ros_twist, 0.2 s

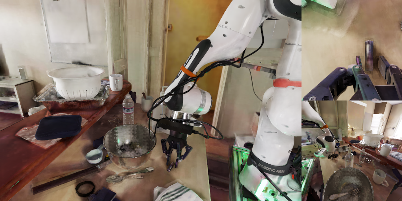R 335 84 16, -1 44 -90, 99 -13 -7, 34. Camera 211 644 528, 35 -86 -38, -92 -39 3

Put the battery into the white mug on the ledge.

twist: {linear: {x: 0.003, y: 0.005, z: -0.011}, angular: {x: -0.01, y: 0.02, z: 0.01}}
gripper: {position: 0.031}
